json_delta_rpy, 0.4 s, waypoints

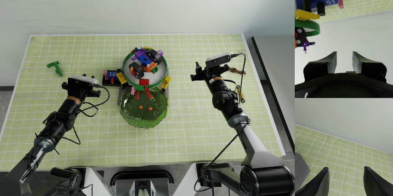R 423 -270 262, 92 5 -38, 16 -95 27, 41. L 372 207 240, 91 -20 -35, 25 96 9, 27. Camera -3 1 868, 41 -4 -91, -4 -100 3

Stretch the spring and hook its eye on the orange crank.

{"right": {"position": {"x": 36.4, "y": -110.5, "z": -23.6}, "rotation": {"roll": -5.8, "pitch": -4.1, "yaw": -8.1}, "grip": 0.41}, "left": {"position": {"x": -92.6, "y": 52.2, "z": -22.2}, "rotation": {"roll": -2.4, "pitch": 6.2, "yaw": 5.4}, "grip": 0.28}}
